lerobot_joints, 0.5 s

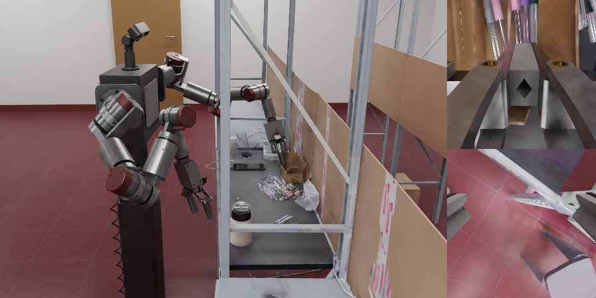R joints 135 -27 -88 -123 84 130 12, 313 -471 136, 30 -1 -95, 63 -75 21, 82. L joints 20 80 -40 -55 -49 83 31, 588 222 68, 29 -19 -94, -95 -20 -25, 0. Camera 519 -1775 855, -10 93 -34, 99 11 0
{"right_j1.pos": 135.1, "right_j2.pos": -27.1, "right_j3.pos": -87.7, "right_j4.pos": -123.3, "right_j5.pos": 83.6, "right_j6.pos": 130.3, "right_j7.pos": 11.9, "right_grip.pos": 99, "left_j1.pos": 19.7, "left_j2.pos": 80.3, "left_j3.pos": -39.8, "left_j4.pos": -55.2, "left_j5.pos": -49.0, "left_j6.pos": 82.8, "left_j7.pos": 30.7, "left_grip.pos": 0}

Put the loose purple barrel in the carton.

{"right_j1.pos": 135.1, "right_j2.pos": -27.1, "right_j3.pos": -87.7, "right_j4.pos": -123.3, "right_j5.pos": 83.6, "right_j6.pos": 130.3, "right_j7.pos": 11.9, "right_grip.pos": 99, "left_j1.pos": 18.7, "left_j2.pos": 80.0, "left_j3.pos": -40.3, "left_j4.pos": -56.4, "left_j5.pos": -49.5, "left_j6.pos": 84.6, "left_j7.pos": 30.2, "left_grip.pos": 0}
